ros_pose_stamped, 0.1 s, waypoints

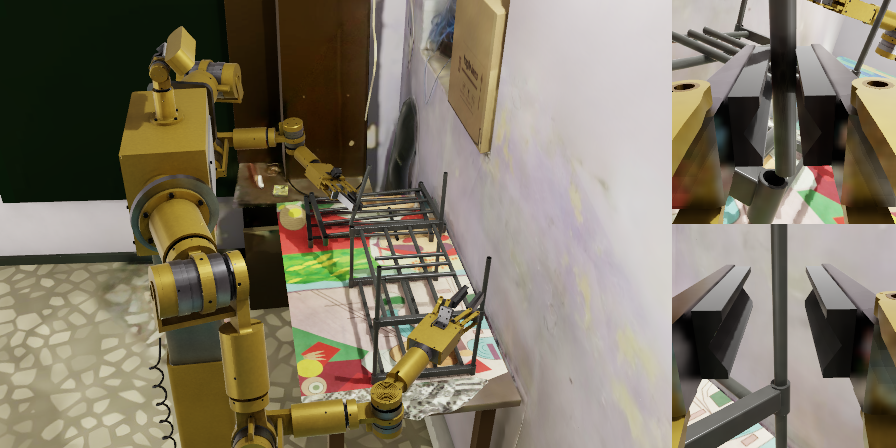R 605 -220 322, 67 74 0, 74 -67 0, 26. L 406 249 284, 37 -93 -2, -88 -36 31, 11. Camera 122 -1490 1426, 11 82 -56, 99 -13 0
right_pose: {position: {x: 0.6054, y: -0.2201, z: 0.3216}, orientation: {x: -0.648, y: -0.286, z: -0.646, w: 0.285}}
right_gripper: {position: 0.0262}
left_pose: {position: {x: 0.4063, y: 0.2493, z: 0.2836}, orientation: {x: 0.647, y: -0.303, z: 0.509, w: 0.479}}
left_gripper: {position: 0.0108}

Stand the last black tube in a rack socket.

right_pose: {position: {x: 0.6047, y: -0.2185, z: 0.3196}, orientation: {x: -0.648, y: -0.286, z: -0.646, w: 0.284}}
right_gripper: {position: 0.0283}
left_pose: {position: {x: 0.4089, y: 0.2504, z: 0.2784}, orientation: {x: 0.647, y: -0.304, z: 0.509, w: 0.480}}
left_gripper: {position: 0.0000}
